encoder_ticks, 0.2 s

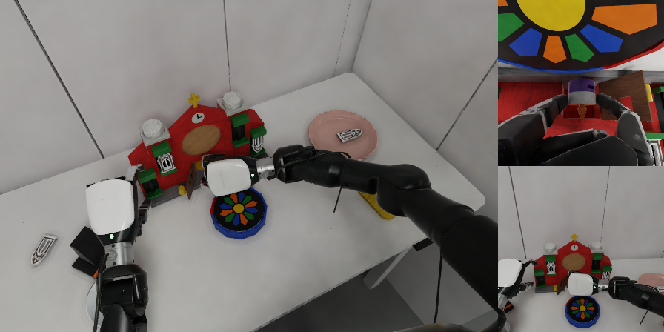R joints -50 -20 66 43 -93 -10 -34, 601 -19 50, 77 7 -63, -8 100 1, 33, tips -9 122 177, -7 178 178, -9 118 108, -35 125 113, -59 129 105. L joints -18 23 -19 -2 53 5 2, 561 147 169, 62 -45 -64, 62 -21 75, 61, tips 10 108 183, 10 192 180, 12 122 112, 39 125 116, 64 129 106. Camera 92 140 789, 53 -28 -80, -46 -89 0
1484,1816,2798,2538,985,1929,1659,33,-9,122,177,-7,178,178,-9,118,108,-35,125,113,-59,129,105,1847,2314,1834,2021,2651,2104,2065,61,10,108,183,10,192,180,12,122,112,39,125,116,64,129,106

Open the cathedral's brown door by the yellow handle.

1485,1818,2797,2541,984,1936,1658,13,-9,122,177,-7,178,178,-9,118,108,-35,125,113,-59,129,105,1849,2307,1839,2021,2657,2104,2063,61,10,108,183,10,192,180,12,122,112,39,125,116,64,129,106
